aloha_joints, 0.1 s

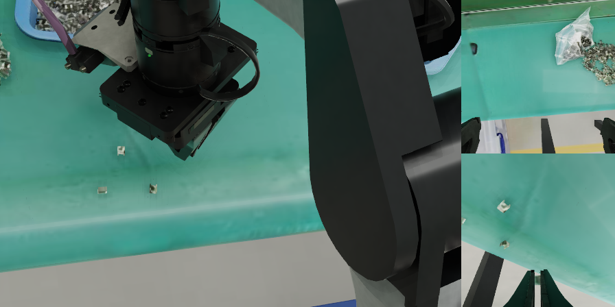R joints 20 122 86 -70 6 -25, 315 -134 43, -22 -19 -96, 72 -70 -2, 4. L joints 13 73 90 -78 6 11, 275 277 316, 49 1 -87, 2 -100 -1, 90. Camera 3 3 714, 40 -23 -89, -9 -97 21
[0.229, 1.282, 1.579, -1.363, 0.101, 0.188, 1.00, 0.350, 2.131, 1.507, -1.221, 0.103, -0.443, 0.04]

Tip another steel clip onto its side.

[0.229, 1.282, 1.579, -1.363, 0.101, 0.188, 1.00, 0.373, 2.225, 1.579, -1.312, 0.167, -0.397, 0.00]
